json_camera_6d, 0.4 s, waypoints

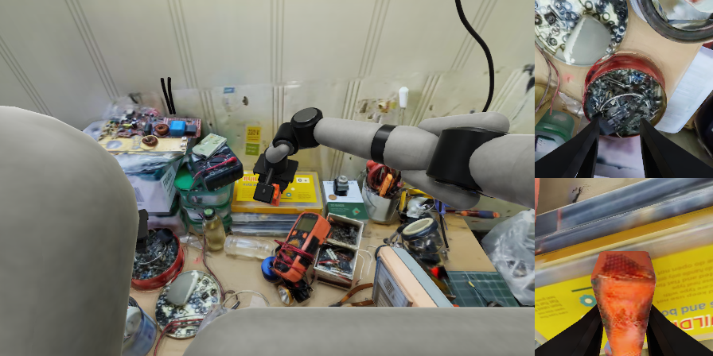R 25 28 726, 4 63 77, -95 -23 23, 32. L -278 154 557, -1 67 75, -95 23 -21, 33. Base. Camera 681, -1 -70 -72
{"right": {"position": [0.025, 0.028, 0.726], "rotation": [-0.322, 0.739, -0.592, -0.946, -0.227, 0.232], "gripper": 0.032}, "left": {"position": [-0.278, 0.154, 0.557], "rotation": [0.310, 0.711, -0.631, -0.951, 0.227, -0.212], "gripper": 0.033}, "base": [0.000, 0.000, 0.000]}

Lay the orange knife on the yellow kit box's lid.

{"right": {"position": [0.025, 0.028, 0.729], "rotation": [-0.322, 0.740, -0.590, -0.946, -0.228, 0.231], "gripper": 0.052}, "left": {"position": [-0.278, 0.154, 0.557], "rotation": [0.310, 0.711, -0.631, -0.951, 0.227, -0.211], "gripper": 0.033}, "base": [0.000, 0.000, 0.000]}
